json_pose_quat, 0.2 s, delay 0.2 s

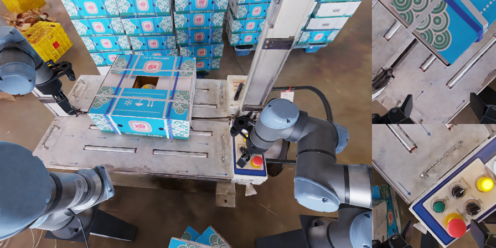R 251 -188 123, 9 0 -100, 77 -64 7, 87. L 369 538 221, 5 0 -100, -72 -69 -3, 88. Camera -78 1 789, 57 8 -82, 9 -100 -3
{"right": {"position": [0.251, -0.188, 0.123], "rotation": [0.018, 0.904, 0.424, 0.044], "gripper": 0.087}, "left": {"position": [0.369, 0.538, 0.221], "rotation": [0.009, -0.920, 0.392, -0.023], "gripper": 0.088}}

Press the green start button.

{"right": {"position": [0.251, -0.187, 0.124], "gripper": 0.088}, "left": {"position": [0.370, 0.540, 0.223], "rotation": [0.010, -0.920, 0.391, -0.024]}}
